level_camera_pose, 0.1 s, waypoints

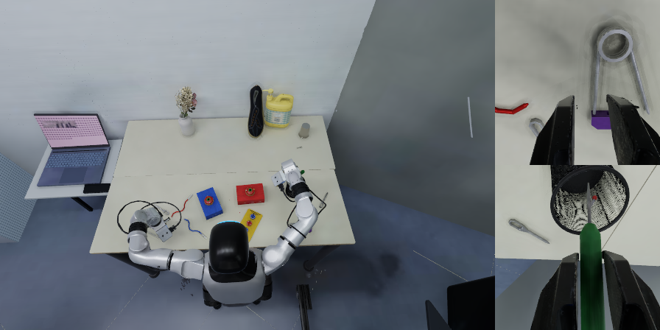R 200 1021 579, 29 92 26, -35 -15 93, 14. L -407 1162 401, -5 100 7, -77 1 -64, 21. Camera 1213, -1 84 54, 100 1 0
R550755395529592526465485593014 L398790350495600507423501436021

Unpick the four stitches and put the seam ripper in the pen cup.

R553756398535590527461488591000 L396791350493600507425499434022
